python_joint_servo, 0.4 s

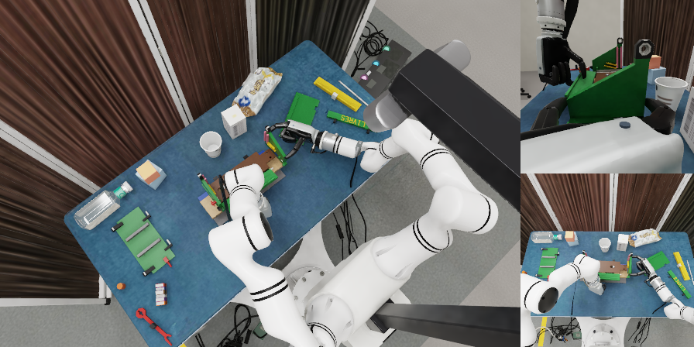R joints 46 -99 -6 -55 -72 61 80, 472 -140 125, 3 100 -1, 100 -3 -4, 94, tips -8 46 130, -8 156 136, -15 88 81, -33 87 76, -52 92 73. L joints -111 -88 15 -57 -172 50 -359, 414 44 92, 80 -19 -57, -57 7 -82, 7, tips -7 83 134, -5 116 141, 6 89 89, 23 90 84, 42 97 82. Camera 139 207 1201, 26 -21 -94, -64 -77 0
right.servo_j([0.805, -1.720, -0.104, -0.964, -1.261, 1.070, 1.394])
right.gripper.move(0.094)
right.move_thumb(-0.008, 0.046, 0.130)
right.move_index(-0.008, 0.156, 0.136)
right.move_middle(-0.015, 0.088, 0.081)
right.move_ring(-0.033, 0.087, 0.076)
right.move_little(-0.052, 0.092, 0.073)
left.servo_j([-1.938, -1.537, 0.258, -0.988, -2.995, 0.876, -6.268])
left.gripper.move(0.007)
left.move_thumb(-0.007, 0.083, 0.134)
left.move_index(-0.005, 0.116, 0.141)
left.move_middle(0.006, 0.089, 0.089)
left.move_ring(0.023, 0.090, 0.084)
left.move_little(0.042, 0.097, 0.082)

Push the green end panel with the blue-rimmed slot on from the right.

right.servo_j([0.807, -1.728, -0.103, -0.958, -1.257, 1.065, 1.388])
right.gripper.move(0.049)
left.servo_j([-1.932, -1.534, 0.254, -0.984, -2.998, 0.879, -6.267])
left.gripper.move(0.000)
left.move_index(-0.005, 0.115, 0.141)
